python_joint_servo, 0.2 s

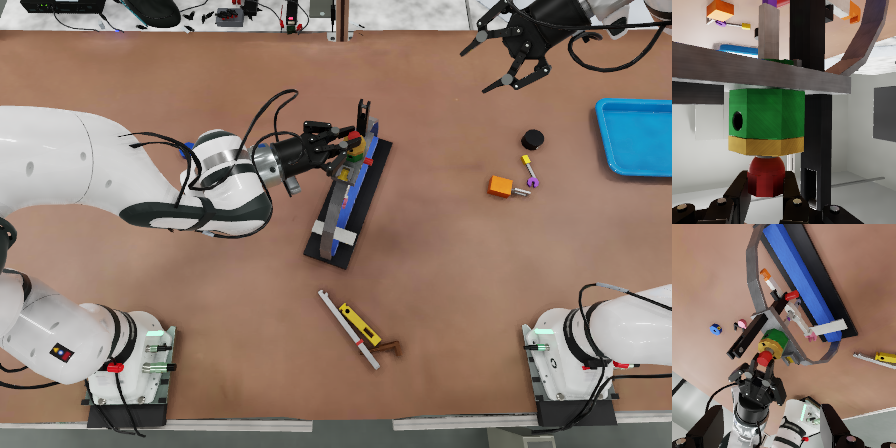R joints 12 -18 4 -119 44 104 54, 413 -214 485, -9 66 -75, -75 -54 -38, 70. L joints -31 2 -18 -139 -158 133 -14, 394 -3 312, 42 -90 -11, 91 42 -1, 26. Camera -88 36 1046, 36 0 -93, -1 -100 0
right.servo_j([0.216, -0.312, 0.079, -2.072, 0.771, 1.813, 0.947])
right.gripper.move(0.070)
left.servo_j([-0.544, 0.037, -0.320, -2.433, -2.749, 2.328, -0.238])
left.gripper.move(0.026)

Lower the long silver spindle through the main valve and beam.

left.servo_j([-0.544, 0.068, -0.320, -2.427, -2.752, 2.314, -0.223])
left.gripper.move(0.000)
